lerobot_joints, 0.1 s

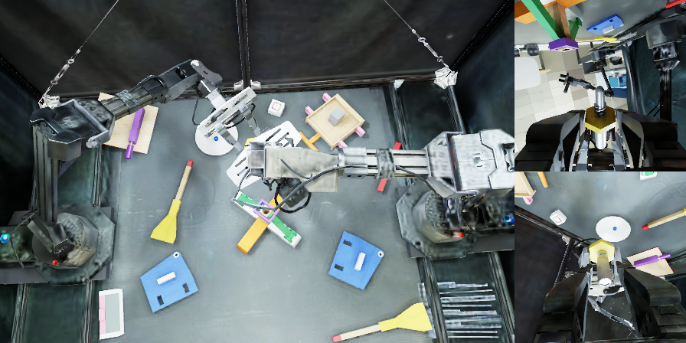R joints -5 13 -18 -26 85 -129, 138 -11 258, 45 10 -89, -55 81 -18, 28. L joints 45 34 -10 -77 92 -54, 164 -4 214, -80 -57 -18, 54 -82 19, 35. Camera -160 -4 981, 32 -1 -95, -7 -100 -1
{"right_j1.pos": -5.0, "right_j2.pos": 13.4, "right_j3.pos": -17.7, "right_j4.pos": -26.5, "right_j5.pos": 84.8, "right_j6.pos": -129.3, "right_grip.pos": 41, "left_j1.pos": 44.9, "left_j2.pos": 33.6, "left_j3.pos": -10.0, "left_j4.pos": -76.8, "left_j5.pos": 92.0, "left_j6.pos": -53.6, "left_grip.pos": 52}

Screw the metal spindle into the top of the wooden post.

{"right_j1.pos": -4.9, "right_j2.pos": 13.9, "right_j3.pos": -17.9, "right_j4.pos": -26.6, "right_j5.pos": 84.9, "right_j6.pos": -129.3, "right_grip.pos": 0, "left_j1.pos": 44.9, "left_j2.pos": 33.6, "left_j3.pos": -10.0, "left_j4.pos": -76.8, "left_j5.pos": 92.0, "left_j6.pos": -53.6, "left_grip.pos": 0}
